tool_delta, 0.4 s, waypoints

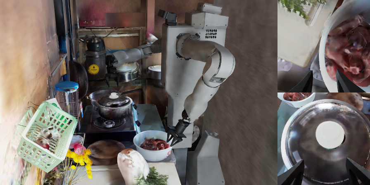R -187 649 1919, 19 75 -64, -96 0 -28, 62. L 187 844 1431, -49 87 -1, -48 -26 84, 35. Camera 983, 0 34 94, 100 0 0

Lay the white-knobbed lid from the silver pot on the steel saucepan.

R530508516501500499501 L500500500501500500501
